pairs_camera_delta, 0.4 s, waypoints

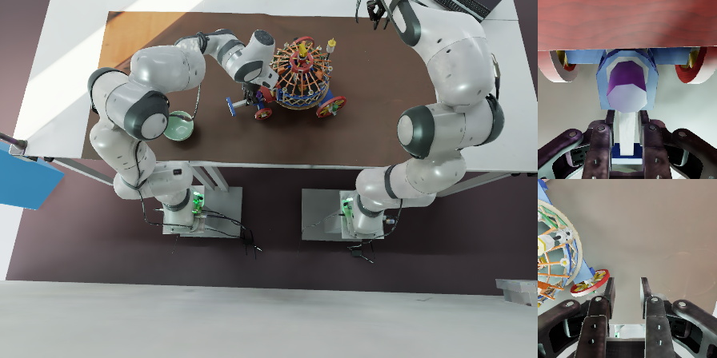R 379 -525 938, 5 26 96, 100 -1 -4, 28. L -94 -337 1188, -24 33 91, 36 90 -23, 23. Camera 1142, 0 -25 -97

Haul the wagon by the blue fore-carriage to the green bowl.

R: position x=+21 y=-7 z=-6 rotation rx=-0.4 ry=+0.1 rz=+0.1 grip=-1 | L: position x=+0 y=+0 z=+0 rotation rx=+0.0 ry=+0.1 rz=-0.6 grip=+1
